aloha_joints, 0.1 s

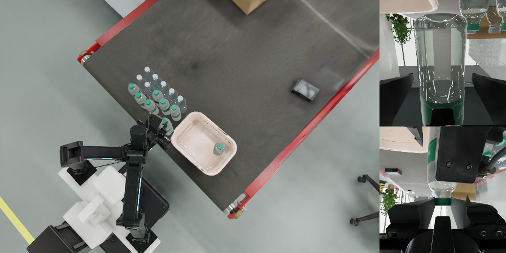R joints 40 109 119 -43 25 15, 457 43 388, 83 17 -53, -20 98 0, 27. L joints -36 102 53 47 -35 0, 461 44 265, 100 -1 -7, 1 100 2, 83. Camera 345 -237 1488, 16 16 -97, 71 -71 0
[-0.620, 1.775, 0.921, 0.813, -0.610, 0.007, 0.99, 0.701, 1.909, 2.078, -0.746, 0.433, 0.267, 0.33]

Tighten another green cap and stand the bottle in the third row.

[-0.601, 1.712, 0.839, 0.841, -0.513, 0.012, 1.00, 0.646, 1.967, 2.157, -0.736, 0.310, 0.178, 0.00]
